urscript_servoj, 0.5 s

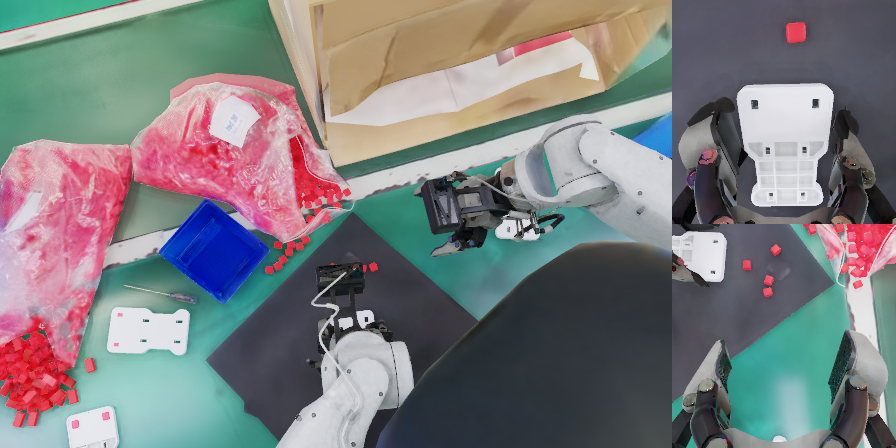R joints -113 -45 103 -120 -48 -46 43, 305 -239 115, 37 62 -69, 86 -52 0, 87. L joints 55 -79 -12 -98 63 41 -71, 272 -58 16, 29 -20 -94, -58 -82 0, 73. Camera 201 43 1024, 21 -19 -96, -67 -74 0
servoj([-1.9766, -0.7865, 1.7912, -2.0933, -0.8424, -0.7954, 0.7501]) # right
rq_move(71) # right
servoj([0.9661, -1.3750, -0.2136, -1.7052, 1.0927, 0.7179, -1.2334]) # left
rq_move(101) # left

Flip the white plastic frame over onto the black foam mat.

rq_move(69) # right
servoj([0.9761, -1.3800, -0.2180, -1.6911, 1.0921, 0.7114, -1.2227]) # left
rq_move(138) # left
